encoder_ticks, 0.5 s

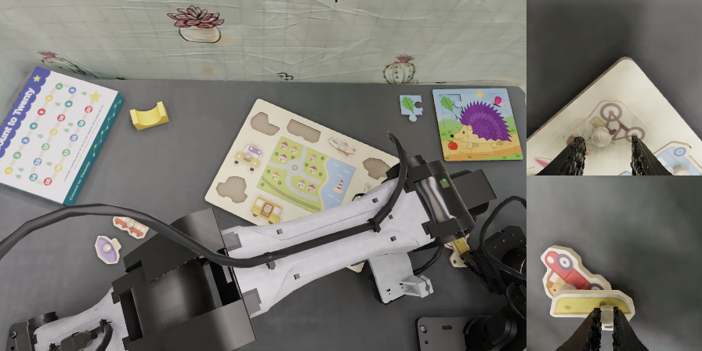R joints -17 42 19 -57 -13 45, 122 -307 24, 24 17 -96, -84 -46 -29, 10. L joints -71 139 120 -73 0 87, 155 -124 30, -2 4 -100, -38 92 4, 31. Camera 82 33 627, 29 -2 -96, -1 -100 1
1854,2525,2269,1401,1899,2555,10,1246,3630,3414,1215,2052,3036,31

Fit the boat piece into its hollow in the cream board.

1899,2621,2381,1393,1908,2580,0,1275,3469,3240,1242,2048,2952,32
